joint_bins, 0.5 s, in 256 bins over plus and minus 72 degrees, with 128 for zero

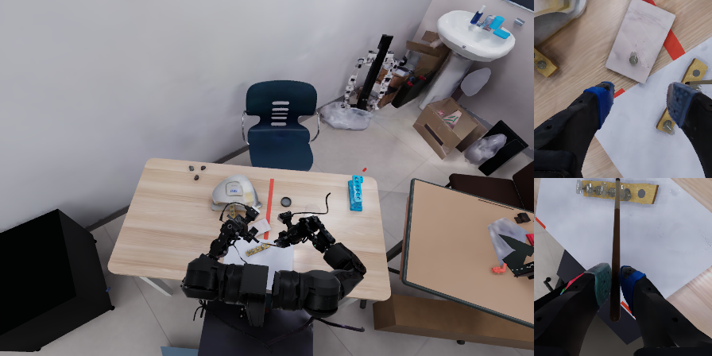R joints 36 37 -55 85 78 0 -71, 239 -48 118, -15 50 -86, 49 -71 -50, 6. L joints -7 -18 23 100 -19 -10 67, 299 81 110, 43 -26 -86, -56 -83 -3, 42. Camera -160 -11 1254, 53 3 -85, 11 -99 3

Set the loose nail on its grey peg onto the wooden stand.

125 125 137 130 124 126 122 0 109 139 135 90 131 124 123 88
